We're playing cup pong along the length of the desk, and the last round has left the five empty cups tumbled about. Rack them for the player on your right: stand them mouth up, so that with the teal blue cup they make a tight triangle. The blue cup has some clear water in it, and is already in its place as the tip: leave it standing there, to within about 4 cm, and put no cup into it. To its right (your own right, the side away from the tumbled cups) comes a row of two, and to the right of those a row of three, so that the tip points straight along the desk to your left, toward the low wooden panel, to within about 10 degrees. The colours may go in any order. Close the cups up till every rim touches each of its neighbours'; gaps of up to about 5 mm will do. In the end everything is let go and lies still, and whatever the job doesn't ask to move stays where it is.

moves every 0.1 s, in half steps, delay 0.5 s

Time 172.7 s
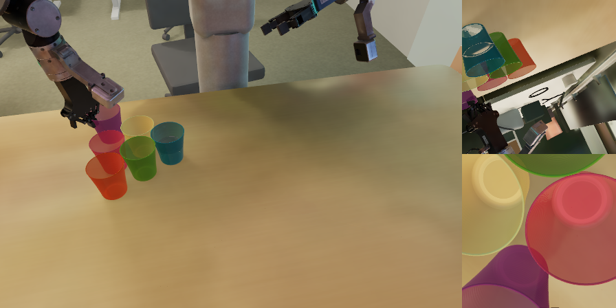C544 R419617396507599513445515418002e377517446 L517565400416534458528462412069e617516489

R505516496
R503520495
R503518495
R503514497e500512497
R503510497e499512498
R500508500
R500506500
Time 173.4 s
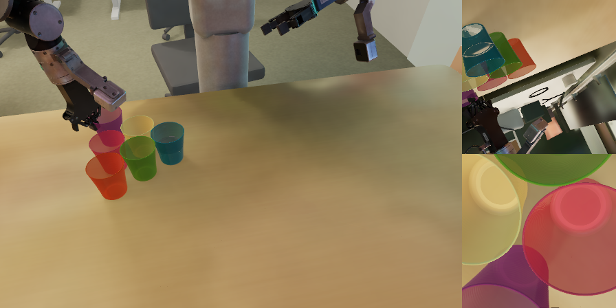C544 R420619395507599513445514418002e377518445 L517565400416534458528462412069e617516489

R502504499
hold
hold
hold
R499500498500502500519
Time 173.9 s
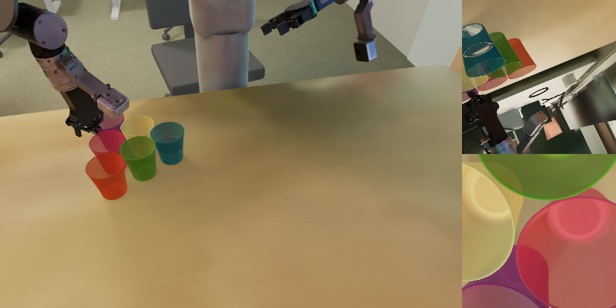C544 R421622394507599513445514418002e378520444 L517565400416534458528462412069e617516489

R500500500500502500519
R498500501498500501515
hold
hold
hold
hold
